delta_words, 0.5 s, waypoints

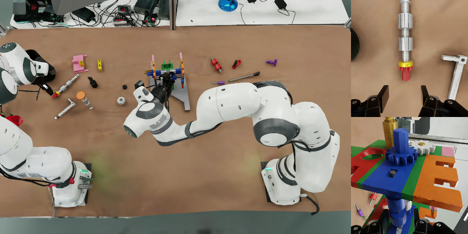R -19 885 575, 43 26 86, -4 -95 31, 43. L -716 1084 622, -2 100 -2, 79 0 -61, 50. Camera 1172, 0 92 39, 100 0 0

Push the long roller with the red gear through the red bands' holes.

R right 4 down 3 near 3 ccw 1 tipleft 2 open 1 L right 0 open 1
